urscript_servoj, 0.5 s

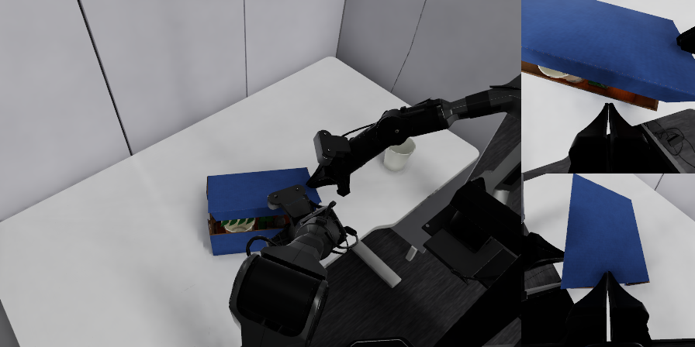R joints 41 86 -48 24 22 -35, 264 -34 144, 37 54 -76, 82 -57 -1, 0. L joints -63 87 -40 42 33 -80, 213 70 95, 48 -15 -86, -27 -96 1, 0. Camera -128 424 879, 51 -40 -76, -62 -79 0
servoj([0.7121, 1.5002, -0.8458, 0.4118, 0.3784, -0.6051]) # right
rq_move(255) # right
servoj([-1.0918, 1.5155, -0.6995, 0.7372, 0.5692, -1.3999]) # left
rq_move(255) # left

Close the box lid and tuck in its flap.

servoj([0.7337, 1.5260, -0.7981, 0.4725, 0.2980, -0.6577]) # right
